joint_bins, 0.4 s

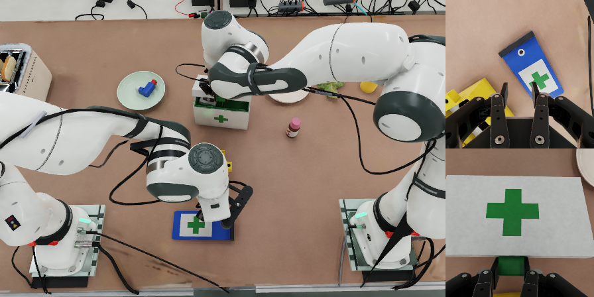R joints 61 22 -7 -101 -2 124 63, 392 0 193, 6 -2 -100, -15 -99 1, 34. L joints -47 1 -40 -137 0 141 38, 19 26 157, -2 -3 -100, -82 57 0, 40. Camera -231 7 1070, 44 -1 -90, -3 -100 0

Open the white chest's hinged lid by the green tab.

125 129 126 139 127 120 123 1 132 108 128 125 111 113 84 114
